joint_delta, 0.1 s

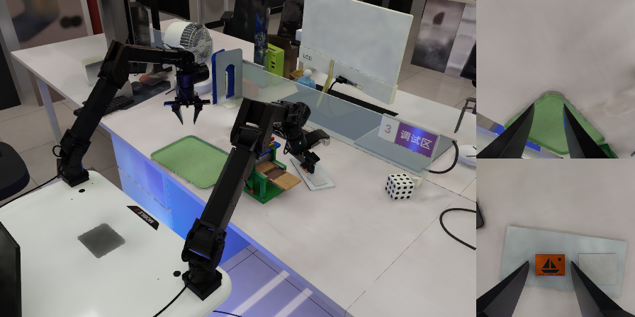R joints 13 141 120 -47 16 36, 556 -210 19, 38 -17 -91, -42 -91 -1, 60. L joints -6 130 115 -74 0 -55, 442 252 62, -1 -1 -100, 75 -66 0, 40. Camera -377 -765 754, 61 57 -55, 68 -73 0

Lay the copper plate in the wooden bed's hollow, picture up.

R499505497508500498501 L500500500500500500501
